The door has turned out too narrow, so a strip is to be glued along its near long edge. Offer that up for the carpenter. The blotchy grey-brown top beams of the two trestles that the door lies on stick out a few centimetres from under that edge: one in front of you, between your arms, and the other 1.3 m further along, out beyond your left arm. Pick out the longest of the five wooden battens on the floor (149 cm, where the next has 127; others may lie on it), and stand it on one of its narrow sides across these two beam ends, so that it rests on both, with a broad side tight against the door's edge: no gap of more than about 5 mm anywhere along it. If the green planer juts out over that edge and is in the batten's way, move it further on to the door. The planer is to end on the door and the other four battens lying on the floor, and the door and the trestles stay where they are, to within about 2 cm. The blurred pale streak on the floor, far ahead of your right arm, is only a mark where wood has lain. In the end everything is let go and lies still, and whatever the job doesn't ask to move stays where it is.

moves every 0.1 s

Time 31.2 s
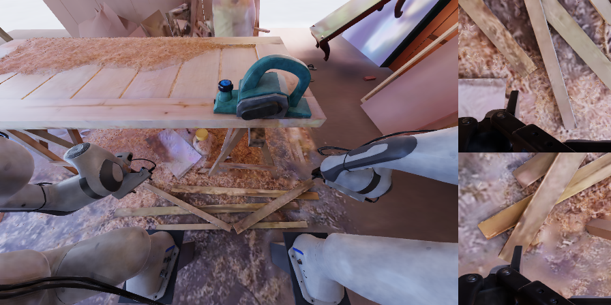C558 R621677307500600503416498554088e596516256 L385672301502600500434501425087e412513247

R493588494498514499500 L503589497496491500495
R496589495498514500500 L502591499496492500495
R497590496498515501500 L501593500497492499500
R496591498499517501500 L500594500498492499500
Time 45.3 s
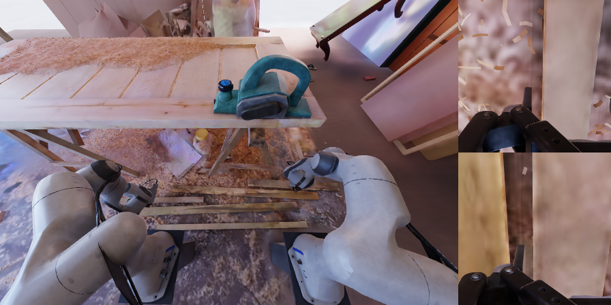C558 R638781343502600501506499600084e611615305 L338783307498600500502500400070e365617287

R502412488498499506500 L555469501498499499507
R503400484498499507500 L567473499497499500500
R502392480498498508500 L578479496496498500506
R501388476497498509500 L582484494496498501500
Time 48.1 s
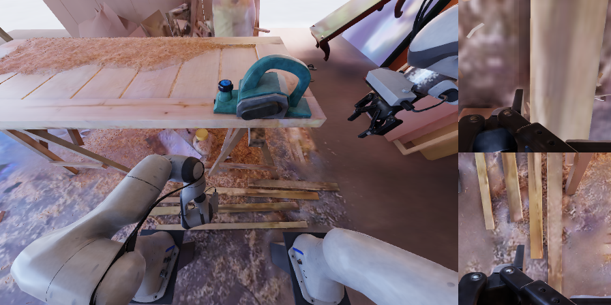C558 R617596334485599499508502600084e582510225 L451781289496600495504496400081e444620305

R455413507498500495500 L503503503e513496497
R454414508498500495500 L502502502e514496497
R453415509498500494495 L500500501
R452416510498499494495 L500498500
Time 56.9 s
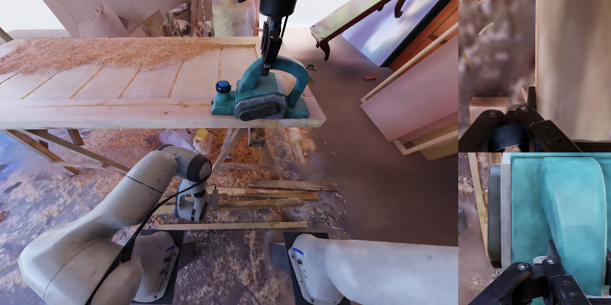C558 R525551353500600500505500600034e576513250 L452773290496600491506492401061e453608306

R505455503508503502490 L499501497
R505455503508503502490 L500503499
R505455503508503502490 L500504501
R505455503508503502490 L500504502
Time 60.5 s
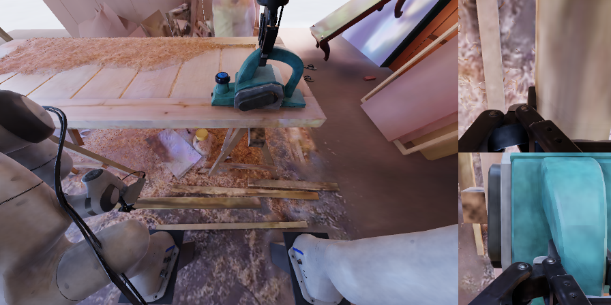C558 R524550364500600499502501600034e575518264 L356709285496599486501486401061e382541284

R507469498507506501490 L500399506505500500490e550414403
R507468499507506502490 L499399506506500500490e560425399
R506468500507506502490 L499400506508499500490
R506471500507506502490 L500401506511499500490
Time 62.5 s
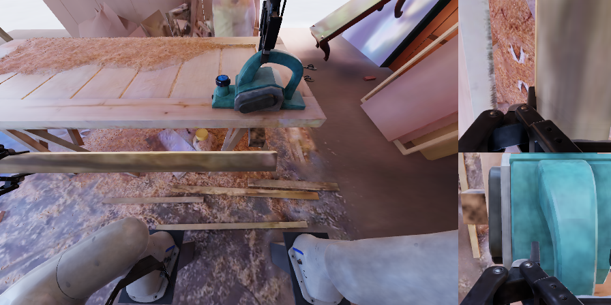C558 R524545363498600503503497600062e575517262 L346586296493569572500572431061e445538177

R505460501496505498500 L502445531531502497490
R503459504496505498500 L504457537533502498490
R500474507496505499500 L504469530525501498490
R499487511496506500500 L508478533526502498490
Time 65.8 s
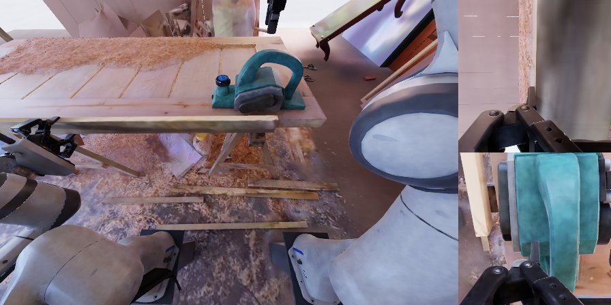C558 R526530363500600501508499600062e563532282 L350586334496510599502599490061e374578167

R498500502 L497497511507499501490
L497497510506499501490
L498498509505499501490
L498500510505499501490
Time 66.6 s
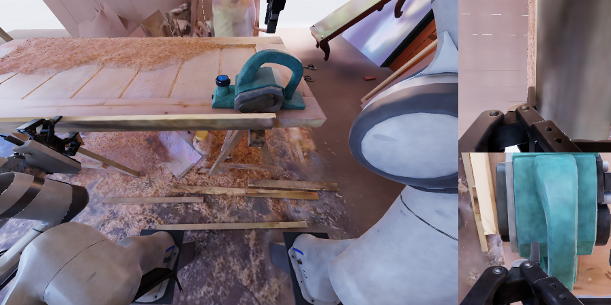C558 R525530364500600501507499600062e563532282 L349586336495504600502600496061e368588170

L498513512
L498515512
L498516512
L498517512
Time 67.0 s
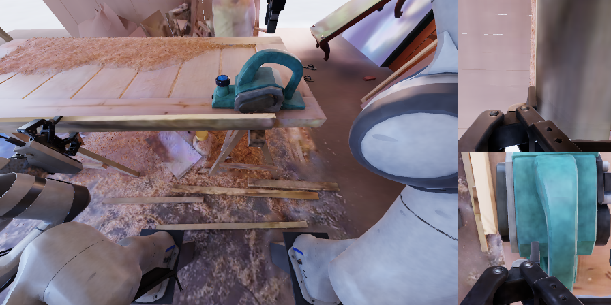C558 R525530364500600501507499600062e563532282 L349586336495503600501600498061e368590170

L498517511e487503511
L498517511e487501511
L499516511
L500500500500500500490
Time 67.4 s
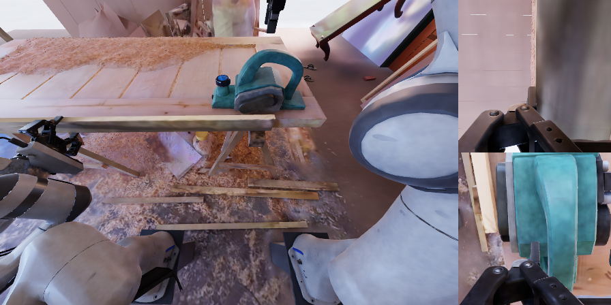C558 R525530364500600501507499600062e563532282 L349587336495502600500600498061e368591170

L500500500
L500500499
hold
hold
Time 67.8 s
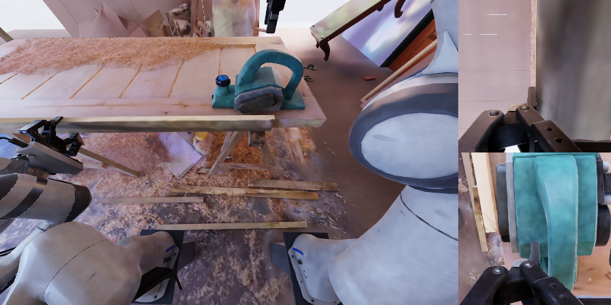C558 R525530364500600501507499600062e563532282 L349587336495502600500600498061e368591170

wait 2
L502501499
L502503499
L502505499
L502507499
L502507502
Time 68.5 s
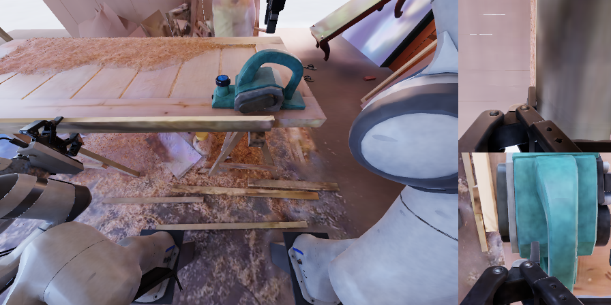C558 R525530364500600501507499600062e563532282 L349588336495502600500600498061e368592170

L502507504
L502506507
L502506510
L502506512e486504513
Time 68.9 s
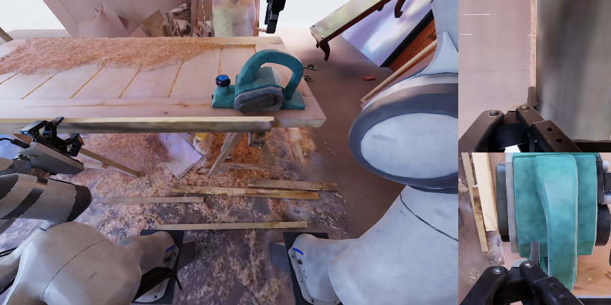C558 R525530364500600501507499600062e563532282 L349588336495502600500600498061e368592170

L500500500
hold
hold
hold
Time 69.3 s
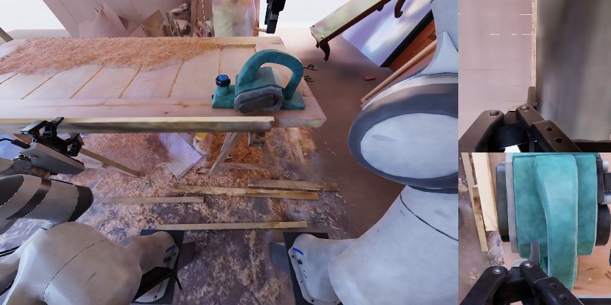C558 R525530364500600501507499600062e563532282 L349588336495502600500600498061e368592170

hold
Le499500500
L500503502499500500490
L500505504498500500490e497490503
L500505504498500500527e497491503
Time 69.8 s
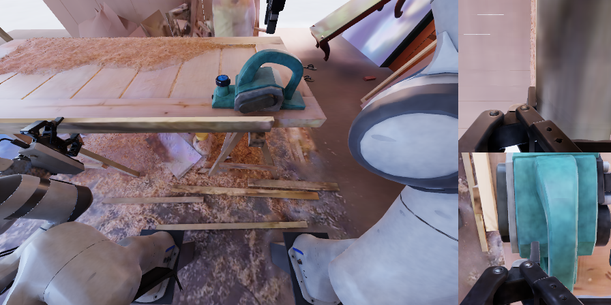C558 R525530364500600501507499600062e563532282 L349588336495502600500600498061e368592170

L500505504498500500527
L500505504498500500527
L501506503498500500519
L502506502498500500510
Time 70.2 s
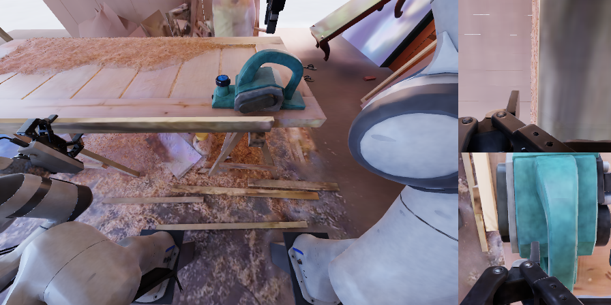C558 R525530364500600501507499600062e563532282 L348587337496502600500600498087e367591171

L502507501
L501506500
L501504499
L501502499
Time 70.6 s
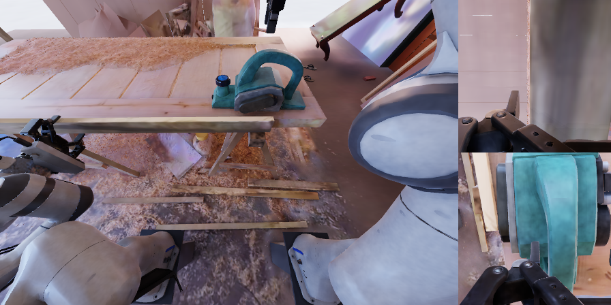C558 R525530364500600501507499600062e563532282 L348589337496503600500600497087e367590171

hold
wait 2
L500499493
L498499488
L496498480
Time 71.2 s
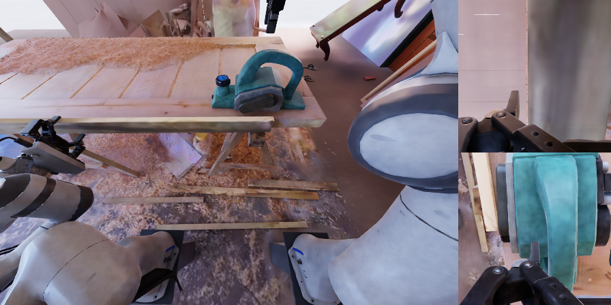C558 R525530364500600501507499600062e563532282 L348589337495504600500600496087e368589170

L496498476
L497498475
L499498477
L501498482
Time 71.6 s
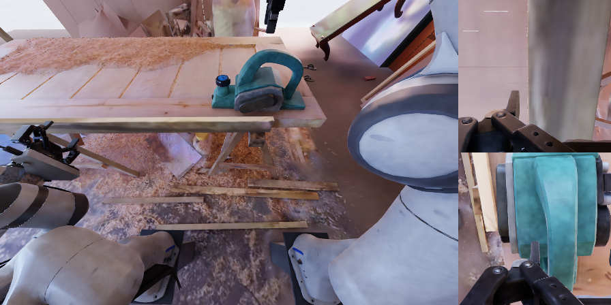C558 R525530364500600501507499600062e563532282 L346589330494503600500600497087e376589164

L502498487
L502497490
L502496490
L501496489
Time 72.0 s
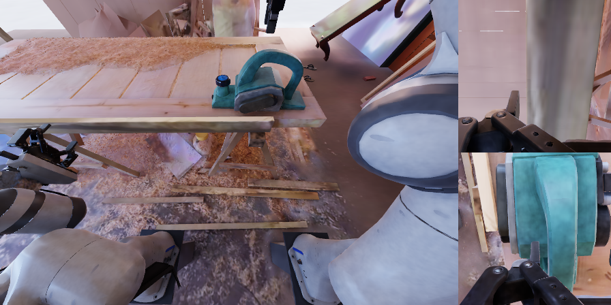C558 R525530364500600501507499600062e563532282 L346590328494503600500600497087e380588162

L501496488
L502496490
L503496493
L503496496
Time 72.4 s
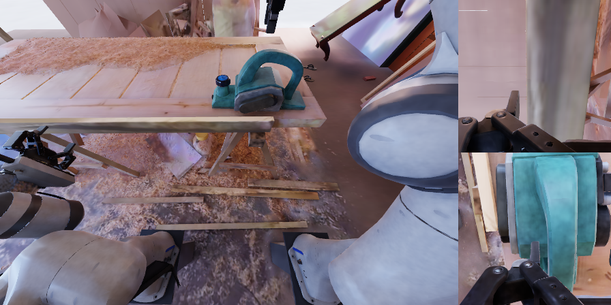C558 R525530364500600501507499600062e563532282 L345590326494504600500600496087e383587160

L503496498
L503495498
L503495498
L502496497
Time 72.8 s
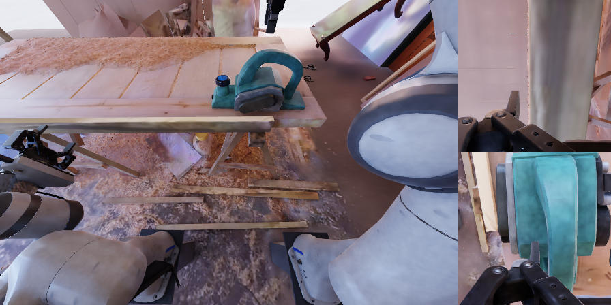C558 R525530364500600501507499600062e563532282 L346589326495503600500600497087e384586160

L500498497
L500500498
hold
hold
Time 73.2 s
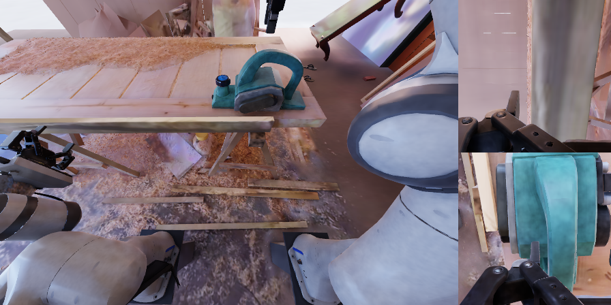C558 R525530364500600501507499600062e563532282 L346589325495504600501600496087e385586159

hold
hold
hold
hold
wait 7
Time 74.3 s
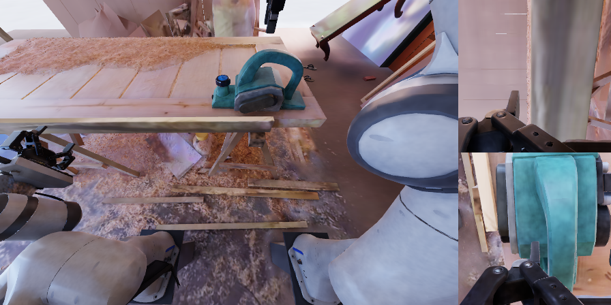C558 R525530364500600501507499600062e563532282 L346589325495504600500600496087e385586159

hold
hold
hold
hold
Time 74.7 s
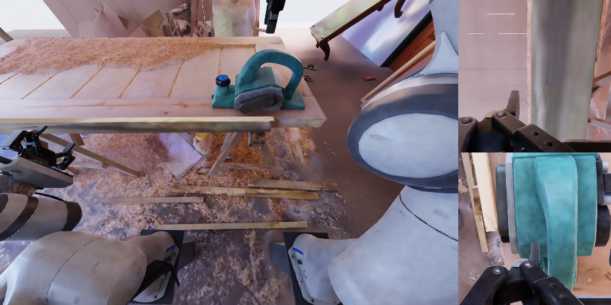C558 R525530364500600501507499600062e563532282 L346589325495504600500600496087e385586159

done
